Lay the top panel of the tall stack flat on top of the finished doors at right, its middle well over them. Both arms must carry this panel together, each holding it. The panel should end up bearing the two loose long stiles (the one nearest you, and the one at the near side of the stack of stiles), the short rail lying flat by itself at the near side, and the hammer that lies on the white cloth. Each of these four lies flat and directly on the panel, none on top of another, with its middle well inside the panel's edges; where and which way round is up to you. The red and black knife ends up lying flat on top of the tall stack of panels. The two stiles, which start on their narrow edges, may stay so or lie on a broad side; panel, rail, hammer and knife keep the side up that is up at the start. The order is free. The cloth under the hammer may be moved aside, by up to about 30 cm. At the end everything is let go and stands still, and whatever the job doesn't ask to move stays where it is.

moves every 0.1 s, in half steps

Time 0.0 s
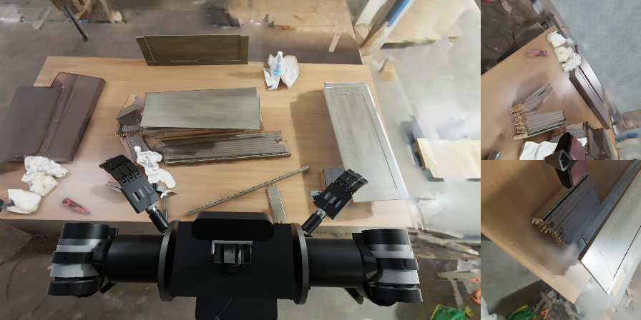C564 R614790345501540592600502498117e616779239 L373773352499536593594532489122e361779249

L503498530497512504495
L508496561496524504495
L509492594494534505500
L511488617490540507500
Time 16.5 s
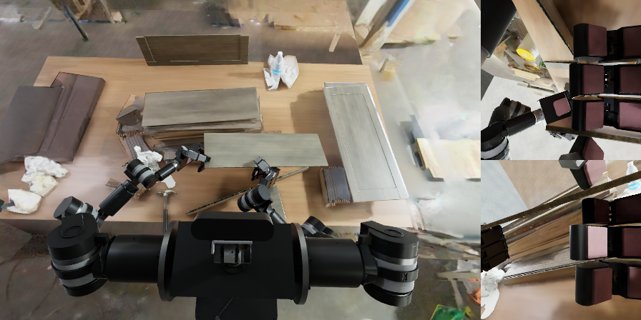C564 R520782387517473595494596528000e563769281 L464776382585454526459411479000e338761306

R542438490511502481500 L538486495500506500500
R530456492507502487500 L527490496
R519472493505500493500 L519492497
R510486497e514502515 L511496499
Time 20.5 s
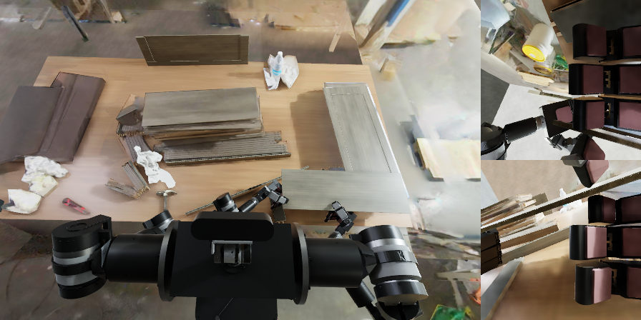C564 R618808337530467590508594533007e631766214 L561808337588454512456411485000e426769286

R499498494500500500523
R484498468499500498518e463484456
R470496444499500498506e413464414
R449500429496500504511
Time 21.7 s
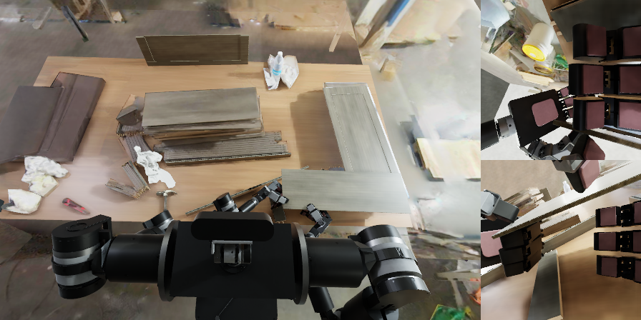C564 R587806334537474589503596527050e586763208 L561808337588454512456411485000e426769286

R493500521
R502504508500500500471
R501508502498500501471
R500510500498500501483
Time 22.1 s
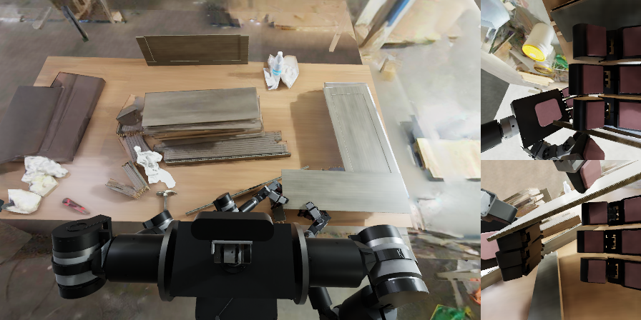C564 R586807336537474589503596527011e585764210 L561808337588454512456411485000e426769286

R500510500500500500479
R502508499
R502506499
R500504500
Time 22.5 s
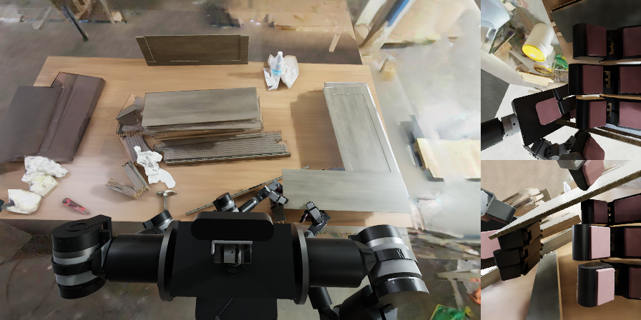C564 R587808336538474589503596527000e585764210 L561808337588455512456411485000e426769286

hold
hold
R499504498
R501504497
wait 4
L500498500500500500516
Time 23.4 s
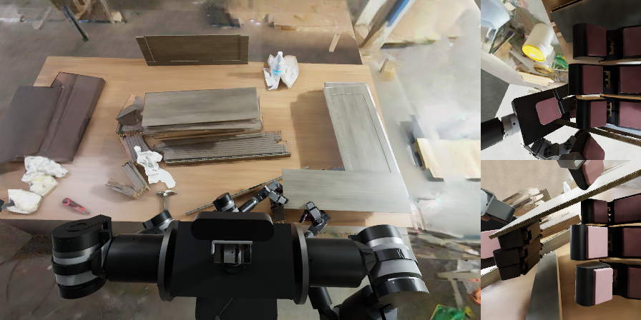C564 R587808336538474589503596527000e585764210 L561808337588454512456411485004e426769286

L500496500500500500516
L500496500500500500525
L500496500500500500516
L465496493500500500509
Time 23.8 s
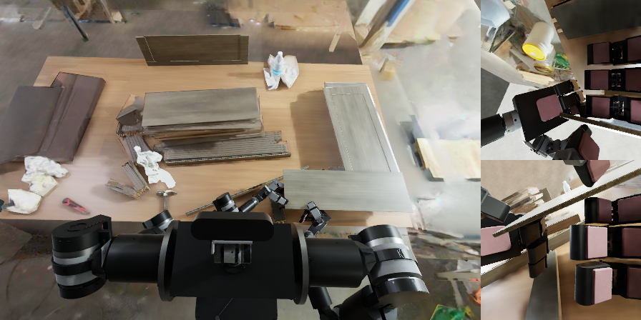C564 R587808336537474589503596527000e586764210 L560806337588454512456412485035e423770286

L431500487
R521508489498496501500 L399494490499500503505
R546516480498490501500 L378480493499500503505
R567512464500486500500 L376464506
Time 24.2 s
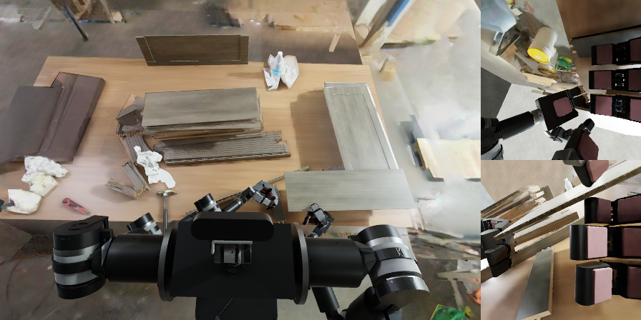C564 R593810333533475591501596526000e595762206 L538802335588455512456411486042e400778286

R579508452501480497500e598458436 L381454517499498503500
R584504445502478495500e602442431 L377466518496494511500
R587502441502478495500 L371482515494490519500
R590498453504476494500 L368498508490486525500
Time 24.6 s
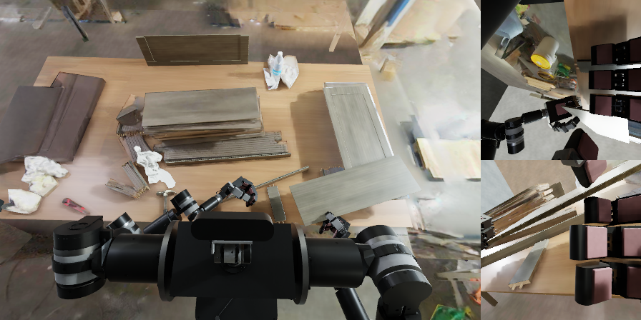C564 R610811322517472594498596529000e618752194 L511796338592465519466407488042e379780287

R595496462504474494500e598430465 L368508503489484528500
R596494486504476494500e569442477 L369512502487484529500
R603494505504480496500 L369512502488484530500
R598492518503490496500 L370512504488484530500e457496477
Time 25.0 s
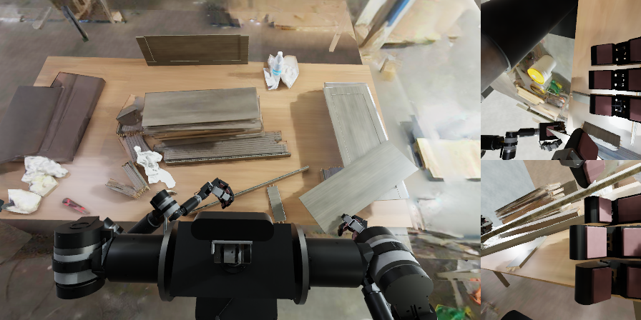C564 R630809321501468595496595532000e635741191 L483798339594488533490401494041e366779284

R594496523 L372512503487484529500e463496476
R588498528502504499500e521506516 L371510501487482529505
R587498531503508496500e501516515 L371510501489482528505
R588498530502512499500 L372512503489484528500
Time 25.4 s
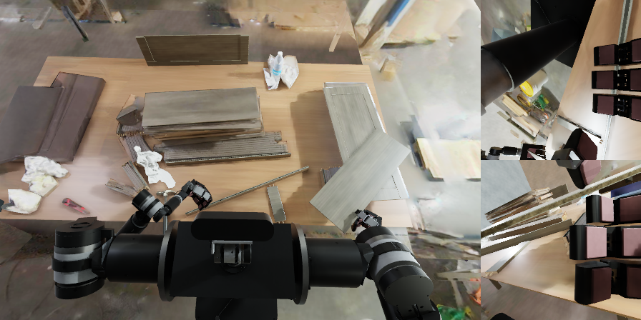C564 R649809327504467594498594533000e641742194 L455801339589512545511401504047e358778281

R587498531502510499500 L370512504488484530500
R576498527501510497500e508516521 L370510504488484530500e476490501
R500500500500500500500 L500500500500500500500
R500500500500500500500 L500500500500500500500
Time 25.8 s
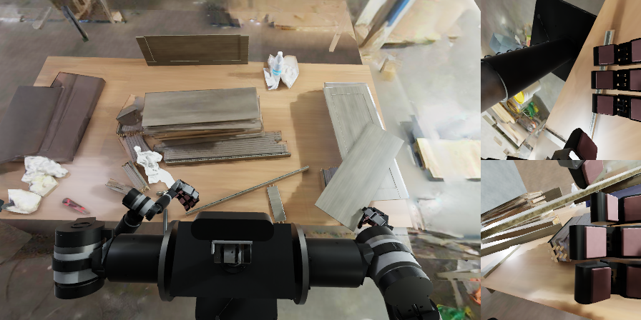C564 R656809329507467594499594533000e643743196 L441802340584524549522403509046e355776281

R515506504 L462506496496498511500
R512500505 L484500504
R502500499
R491500496
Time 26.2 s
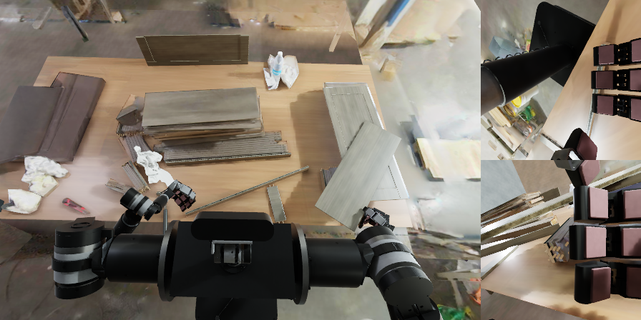C564 R657809330507467594500594533000e644743197 L437802340583527550525404510046e354776282

R491500496
hold
hold
hold
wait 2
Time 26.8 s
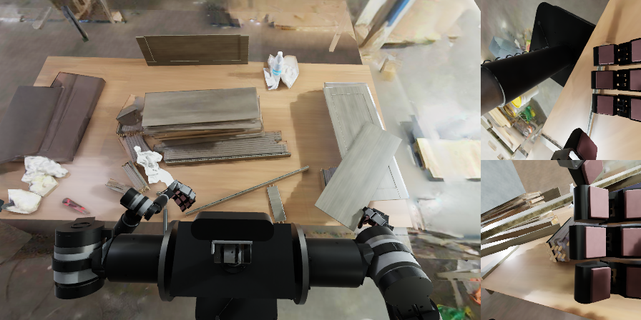C564 R657809329508467594500594533000e643743196 L437802340583527550525404510046e353775282

R499500498500500500519 L407508502490486521500
R501500497500500500519 L315516505480474541500
R506500490500500500522 L326512508483476538500
R510498484500500500511e468500485 L360510507488480530500e462480505
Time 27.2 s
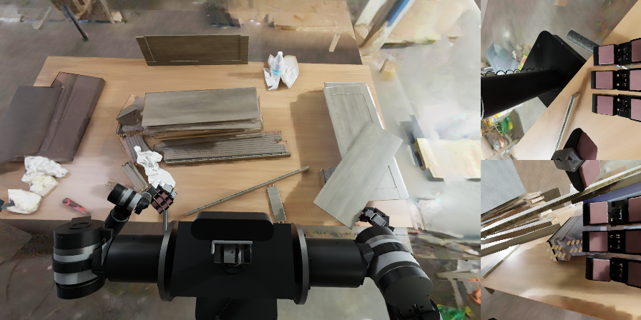C564 R657809328507468594500595533031e642742195 L406805340565552556545415526046e344771286

R514496471e457494477 L371510506488482530505e467484501
R522494460 L372512503487482529505
R499496440 L373510505489482528500
R473496424 L370510504487484529500
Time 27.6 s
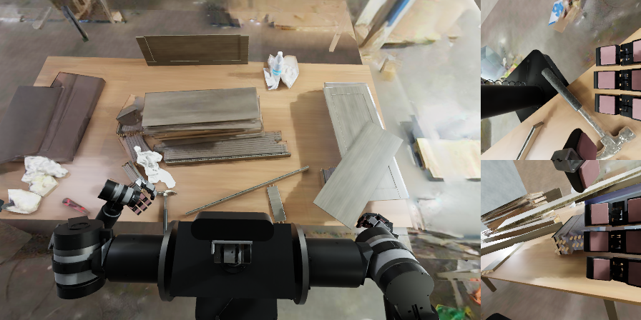C564 R657807318507467594500594533032e631738188 L378808340544569557558430541051e336767286

R462496410e387466449 L370510504487484529500
R461494403e377462454 L370510504488482530500
R457490405 L372510503488482530500e474484493
R449490407500500500500 L372510503487482529500e478486491
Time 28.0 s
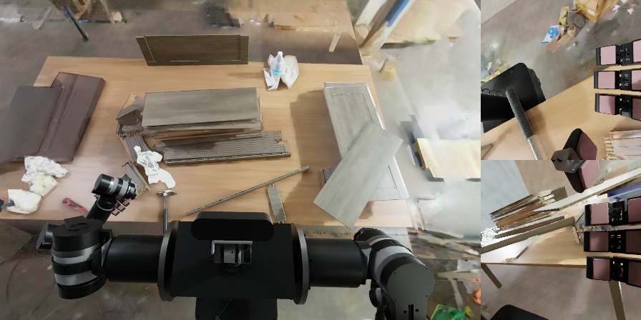C564 R647805298506467594500594533032e607730180 L349810341519582554566449555051e328762286

R438490415500496500500 L371514501487482529500
R432490422498494501500 L370512504488484530500
R420488446500494500500 L372510503488484530505
R408486468500494500500 L372510503487482529505
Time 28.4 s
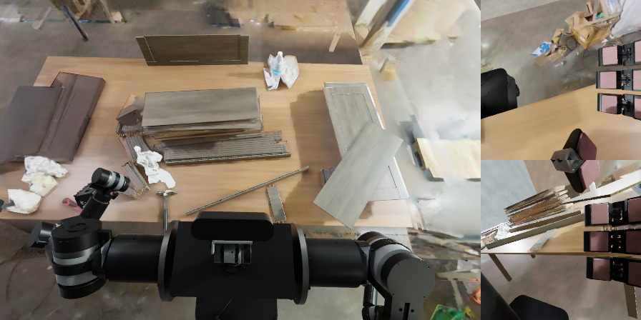C564 R631803285501467594498594533032e587722178 L321813341493588547568470567056e324758287

R407486506 L371512501487482529500
R409488536 L371512501487484529500
R410488552 L373510501487484529500e507502514
R411488555 L373510501488482530500e513504522
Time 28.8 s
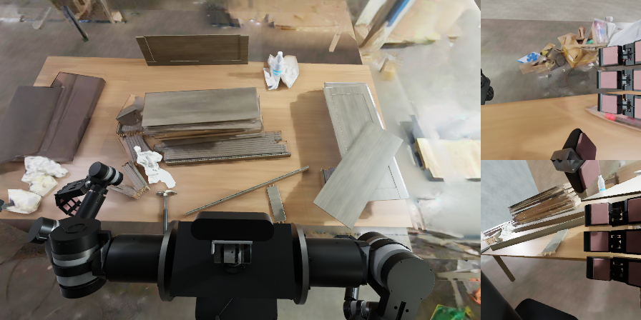C564 R611801292500468595498595532032e572719182 L293815342468588536563491577056e323757290

R411488555 L376514501487482529500
R412488557 L374510502487484529500
R436490556e468508520 L396508502489486523500
R459492556e492518511 L418506501491488518500
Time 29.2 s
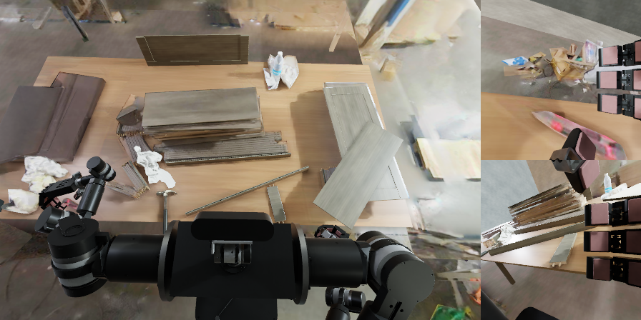C564 R595799304500468595498595532032e563720187 L268818342448582524554509584056e327757299

R489494546 L456504502496494511500
R515496535 L492500502
R520498528
R517498525
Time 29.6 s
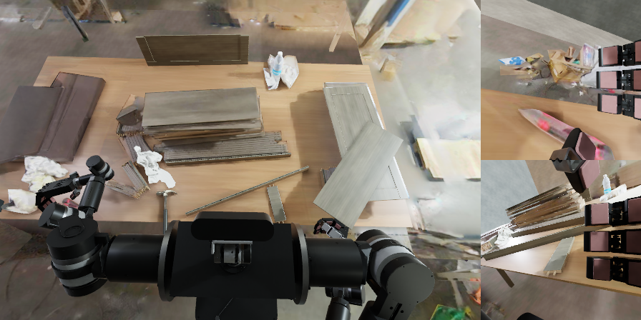C564 R597799311501468595498595532032e568726186 L265818342445581522552512585056e329756302

R518498527
R520498528
R523498533
R528498538
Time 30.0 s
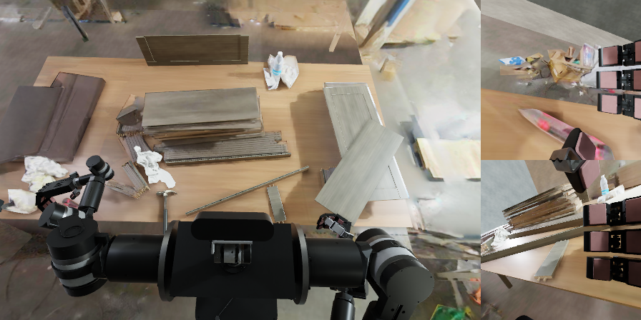C564 R602799318501468595498595532032e577733186 L265818342445581522552512585056e329756302

R529498539
R526498539
R522498531
R516498523
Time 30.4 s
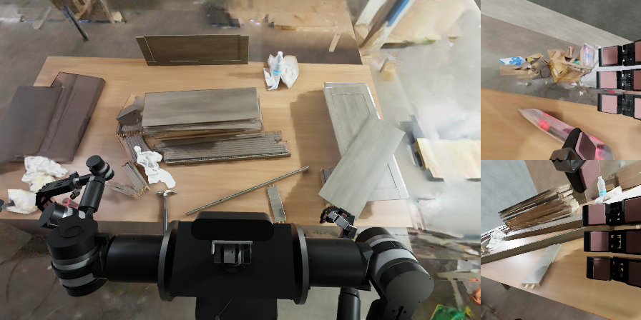C564 R608799325501468595498595532032e587741188 L265818342445581522552512585056e329756302

R508498512
R502498504
hold
hold
R484484477 L498528496
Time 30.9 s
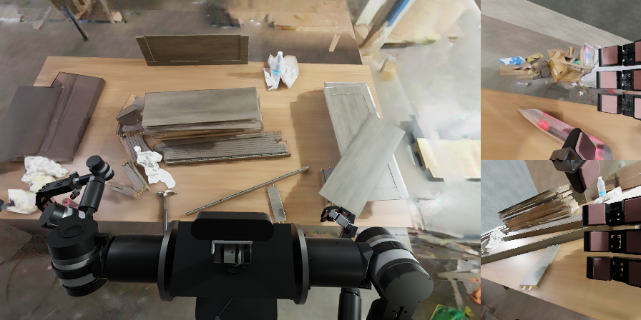C564 R607798325500467594498594533032e587740188 L265819342445581523552512585056e330757303

R465468452 L495556494
R453442441500500500500 L495568489
R447416437501498497500 L496572488499498498500
R438446470506486481500 L497558490
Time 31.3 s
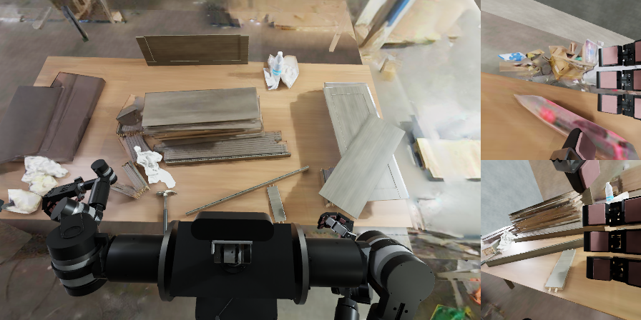C564 R596785314495465594501594535032e573723183 L264833340446581522552511585056e338759308

R431486505513474467500 L498542492
R433510527517470462500 L500524496498498501489
R439524535516470461500 L501510497498498501489e519500515
R442526540516470461500e508564530 L503504501500500500486
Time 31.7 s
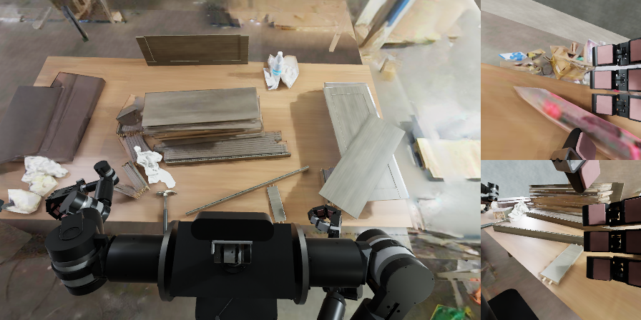C564 R582787320462461584518586548032e560727192 L264838340445581521551512585037e343760313

R440524541519468462500e538570517 L500502500500500500484
R437522540519466462505 L499502498500500500486
R437524540518468460505 L500500500500500500484
R438522542519468462500 L500498500
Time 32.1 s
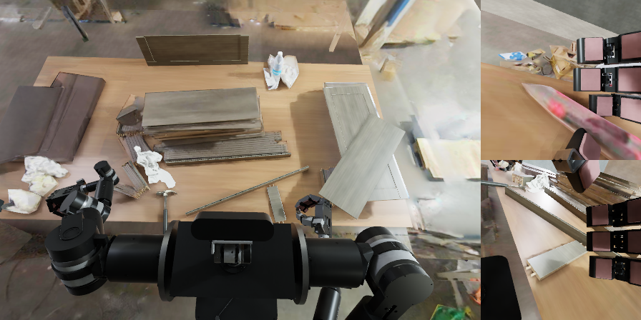C564 R568792328432468566529571565037e567741197 L264838340445581521551512585015e343760312

R438524542517466462500e567572523
R436524543518466460500e576572523 L500480500
R435522539518466460500 L500462500
R437522540518468460500 L497450499
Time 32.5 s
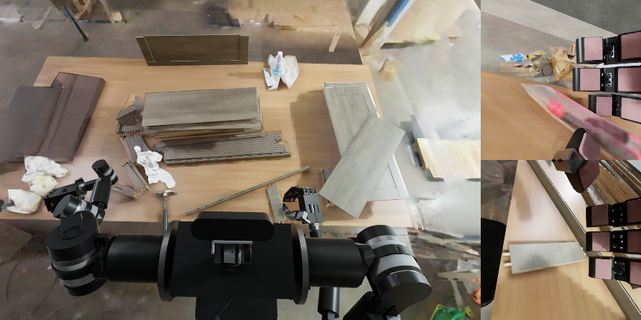C564 R554798337411485542530552580036e580756204 L264832340445581521551512585015e337759308

R437524540518466460500 L497440499
R435522541518466460500e561560555 L498446501
R436522543518468460500 L498456501e478496473
R437522540518466460505 L498476501e492502484
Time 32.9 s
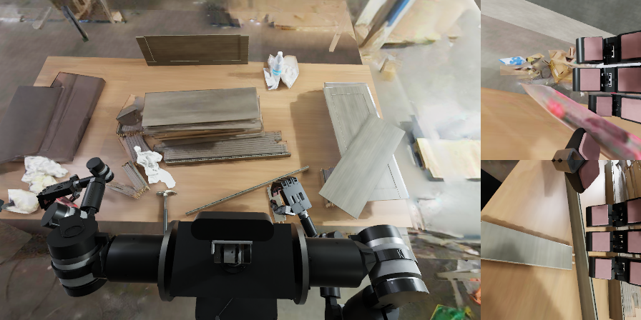C564 R540804345402511518521533592039e590768217 L264822340445581521551512585015e330758302

R437522540520466459505 L499494498
R436522543519466457500
R436522543517466458500
R436522543520466459500
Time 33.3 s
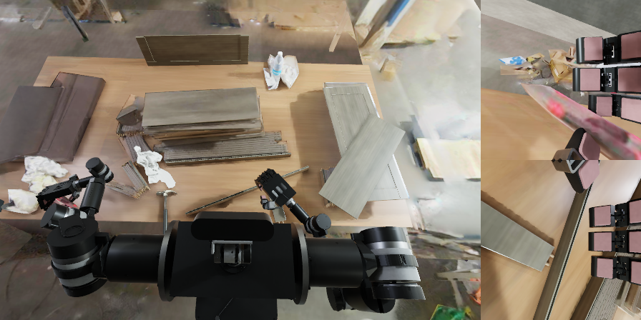C564 R526809354409540496503516599041e597777235 L264822340445581521551512585015e330758301

R436522543520468459500e514528600
R440520541518470460500e502520599
R442518540517468462500
R453512532513476471500
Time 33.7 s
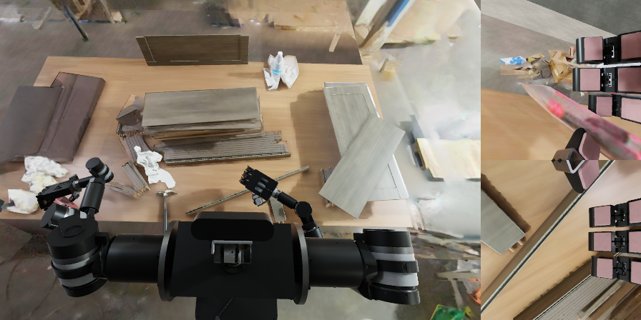C564 R514814362426566484483506598041e597781255 L264822340445581521551512585015e330758301

R465510524512482479500
R481506512505490488500
R496500504
hold
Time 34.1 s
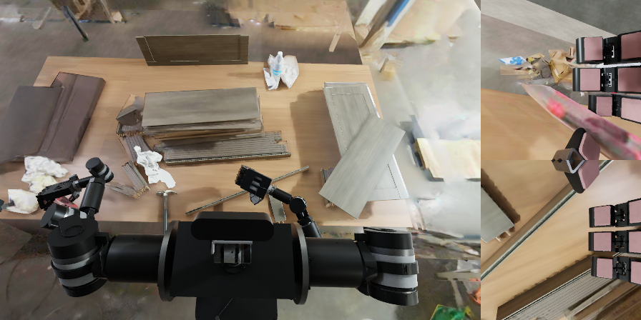C564 R511815364432571482478504597041e595781261 L264822340445581521551512585015e330757301

hold
hold
R497524504 L500466500
R493546508 L501430502
R495554507 L504400516503504501500
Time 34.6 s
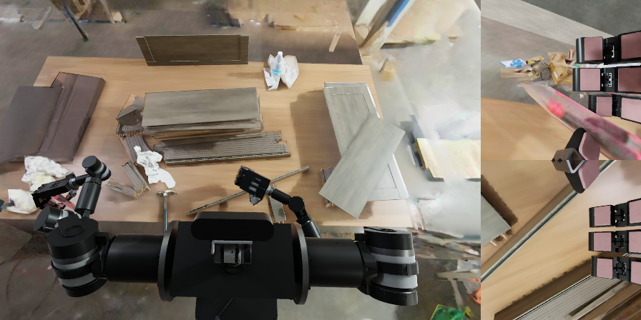C564 R510821365432571482478503597041e596781262 L264811340446581521551512585015e326755299

R496552506 L509380527503508501500
R497544504 L519388556502516499500
R499538503 L527402582502522499500
R499536503 L537430602503528501500
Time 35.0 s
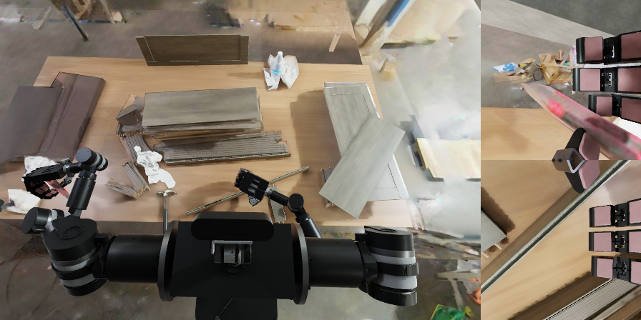C564 R509831366432571482478503597041e597781265 L269789354449581529562512577015e321750301

R499536503 L545454614503532501500
R498522501498500501485 L551470620500532500500
R500510500498500501485 L553478621500532500500e542506548
R500504500500500500485 L560480617502532499500e542506544
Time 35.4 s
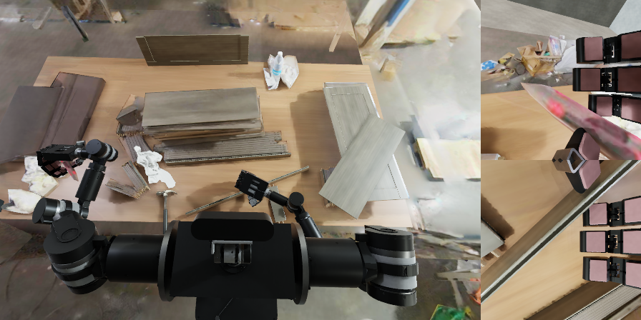C564 R509835366432571482478504597018e597781267 L280782379457581540579512560015e328749311

R500502500500500500483 L566482615502532499500
L571480612500532500500
R500498500 L576482608500532500500
R500480500 L581482605500532500500
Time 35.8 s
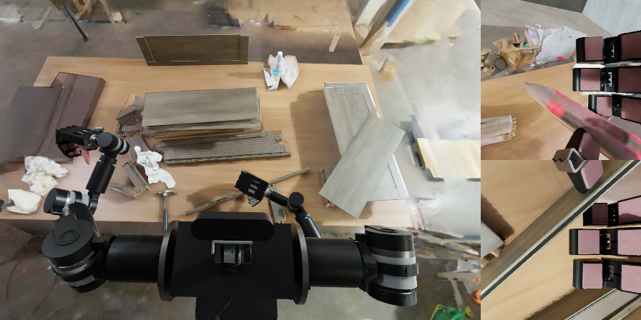C564 R509834366432571482478504597009e597781266 L296779403469581549592512538015e336749320

R500464500 L584482601500532500500
R500450500 L588482597502530499500
R500440500 L594482594502530499500
R500444500e507502496 L598482590500530500500
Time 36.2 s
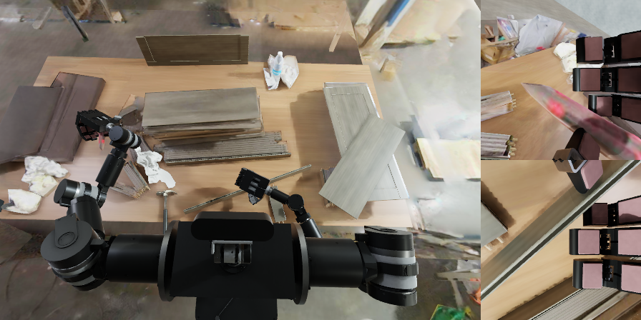C564 R509823366432571481478505597009e597781265 L315775424481581556598512516015e344747328

R498452501e505500497 L602482583500528500500
R501476502 L606482579500528500500
R501494502 L609482575500530500500
L612484572500530500500
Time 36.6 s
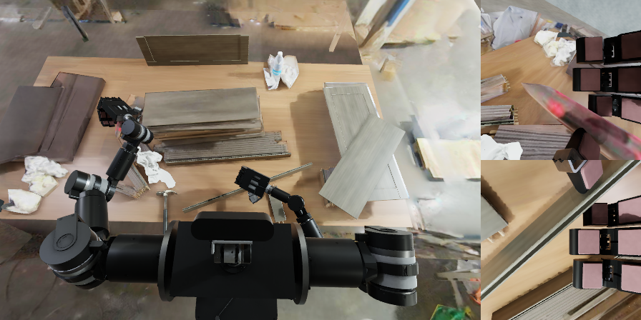C564 R509819366432571482478504597009e597781265 L338771441494581558599512494015e354744335

L613484567500528500500
L617482560500528500500
L620482557502528499500
L621484554502526499500
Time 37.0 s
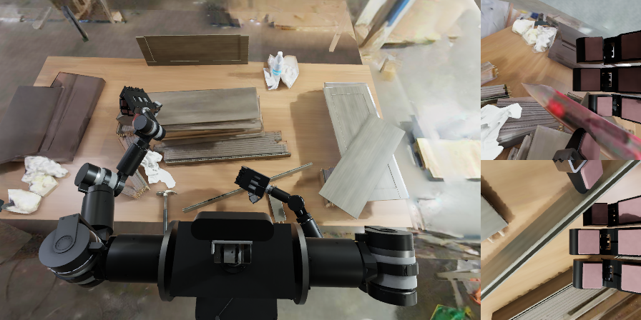C564 R509819366432571482478504597009e597781265 L363768454506581559596512473015e364741341

L622484549500526500500
L624484548500526500500
L624484548500526500500
L621488545500526500500
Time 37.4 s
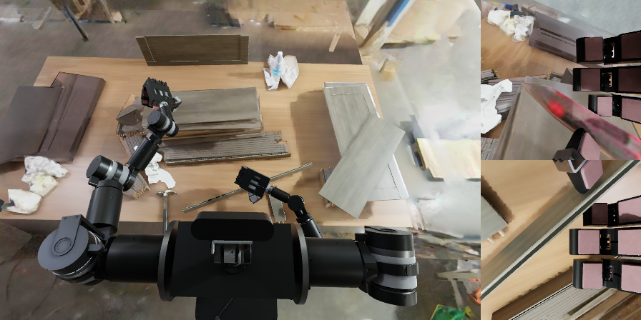C564 R509819366432571482478504597009e597781265 L390765464518581556588512455015e376737345

L616492545500526500500
L578526531500516500500
L540556514500508500500
L515554504
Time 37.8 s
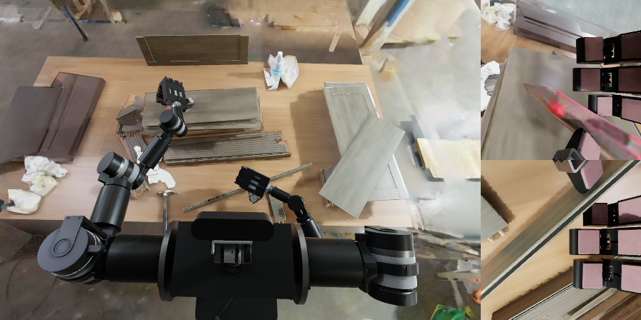C564 R509819366432571482478504597009e597781265 L404772470524581554583512446015e385735346

L503540501
L500520500
L500504500e508508494
Le506508495
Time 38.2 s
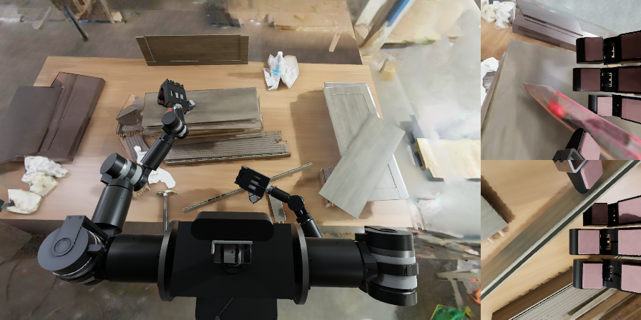C564 R509819366432571482478504597009e597781265 L404775470524581554583512445015e388737345

hold
hold
hold
hold
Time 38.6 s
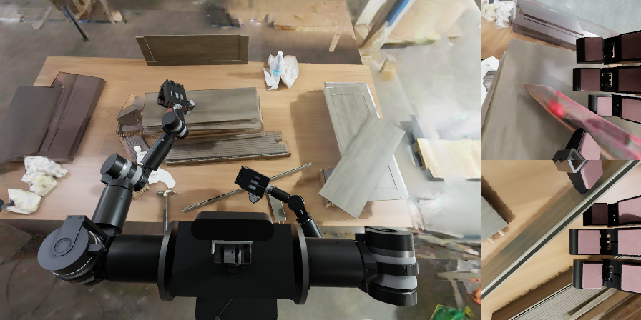C564 R509819366432571482478504597009e597781265 L404775470524581554583512445015e388737345

hold
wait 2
R511468504 L502500499500500500514
R524436508 L502498499500500500514
R542408522502502499500 L502498499500500500518
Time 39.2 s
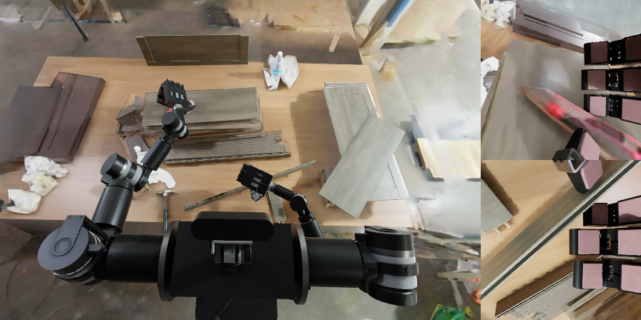C564 R513809367432571481478505597009e598781266 L404775470524581554583512445034e388737345

R556392528 L502498499500500500513
R569390540504504500500 L502498499500500500518
R575396548504506500500 L502498499500500500513
R582408553 L504466496500500500508
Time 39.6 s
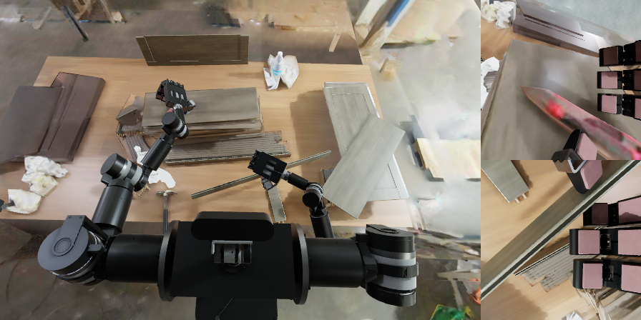C564 R528787376431571483480504598009e602780274 L405773469523581554583512445059e388737345

R589416558502506499500e555486571 L508434494
R595426565502508499500e562482570 L509416473501496497500
R598434567504508498500 L508412449501490497500
R603440567503510501500 L500462415502484499500
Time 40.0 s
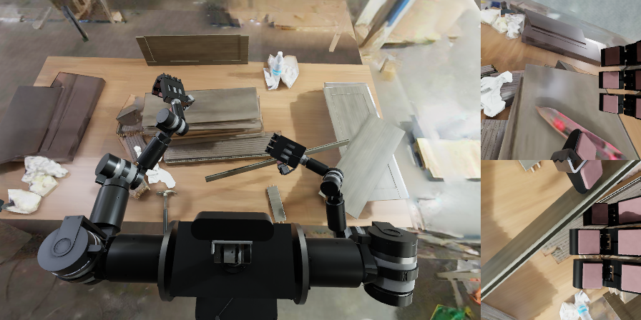C564 R548772389431571488486503599009e614776288 L406758460520581555586512451060e384736345

R606448566503512501500 L493510387502478499500
R612456563502514499500 L489534378500476500494e480542474
R615462561502514499500e567472536 L487538379500478500495e481536476
R619470559503516501500e569472526 L486540382501478502500
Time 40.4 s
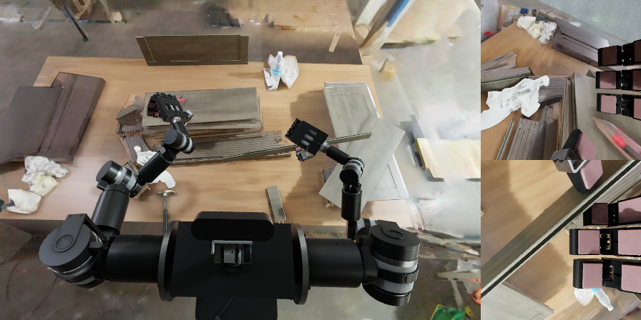C564 R572763402430571496496502600009e626771297 L403764434510580559594512467055e381746339

R622476558503518501500 L488546381502478499500
R620482552502518499500 L489552383502478499496
R619488550502518499500 L488556385500478500500
R620494548503520501500 L489558387500478500500
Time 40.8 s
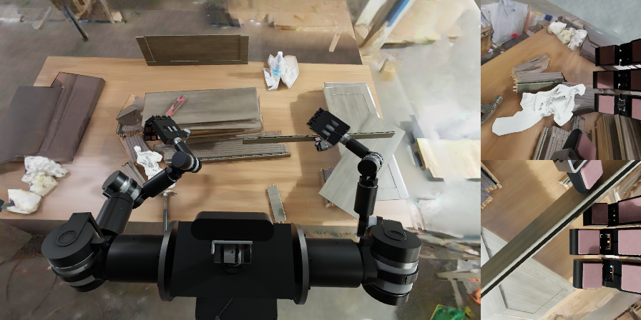C564 R598760414430571507510500600009e636766299 L399775409500580561598512484051e383756330

R623498546503520501500 L489560387501478502500
R625506541502522499500e549480496 L490564389501478502500
R628510537502524499500e547480492 L489566392500480500500
R630516533502524499500 L489568392500480500494
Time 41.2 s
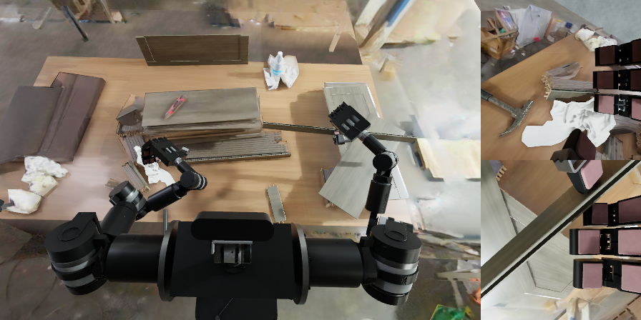C564 R625761422433571520527498596009e645762299 L396789386489579561599513501048e385766318

R628518533503524501500 L490572394500480500494e525552416
R626524529503524501500 L489574396498480501500e529552405
R626528525502526499500 L489580392498478501500
R626532520502526499500 L488578394500480500500
